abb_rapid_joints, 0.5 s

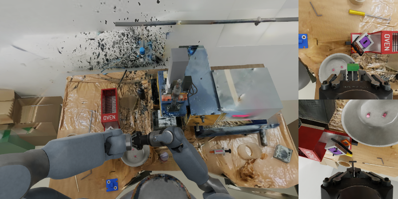R joints -47 76 0 117 156 30 73, 352 140 155, 12 83 -55, -96 -4 -27, 5. L joints 78 68 -59 -137 82 -37 -9, 325 141 233, 28 3 -96, 96 3 28, 30. Camera 48 24 1187, 47 -3 -88, -5 -100 1
T_ROB_R: MoveAbsJ [-47.1,76.3,0.4,117.1,156.2,30.4,73.3], vmax, fine, tool0;
T_ROB_R: g_MoveTo 4.5;
T_ROB_L: MoveAbsJ [77.9,68.5,-58.6,-137.2,81.9,-37.4,-9.3], vmax, fine, tool0;
T_ROB_L: g_MoveTo 29.6;

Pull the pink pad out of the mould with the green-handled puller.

T_ROB_R: MoveAbsJ [-47.1,76.3,0.3,117.1,156.2,30.5,73.5], vmax, fine, tool0;
T_ROB_R: g_MoveTo 0.0;
T_ROB_L: MoveAbsJ [81.2,72.7,-56.9,-135.7,80.1,-33.7,-6.5], vmax, fine, tool0;
T_ROB_L: g_MoveTo 56.3;
